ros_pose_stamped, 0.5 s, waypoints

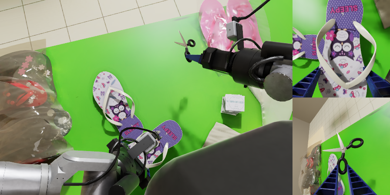R 422 -202 198, 69 43 -58, -12 -72 -69, 21. L 218 39 80, 17 -37 -91, -93 -35 -3, 89. Camera 143 38 926, 27 -10 -96, -34 -94 0
right_pose: {position: {x: 0.4217, y: -0.2024, z: 0.1979}, orientation: {x: -0.866, y: 0.193, z: -0.329, w: 0.322}}
right_gripper: {position: 0.0214}
left_pose: {position: {x: 0.2182, y: 0.0387, z: 0.0798}, orientation: {x: 0.803, y: -0.559, z: 0.178, w: 0.105}}
left_gripper: {position: 0.0895}

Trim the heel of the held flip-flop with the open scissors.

right_pose: {position: {x: 0.4218, y: -0.2022, z: 0.1980}, orientation: {x: -0.867, y: 0.193, z: -0.329, w: 0.322}}
right_gripper: {position: 0.0000}
left_pose: {position: {x: 0.1830, y: 0.0527, z: 0.0198}, orientation: {x: 0.807, y: -0.554, z: 0.170, w: 0.110}}
left_gripper: {position: 0.0489}
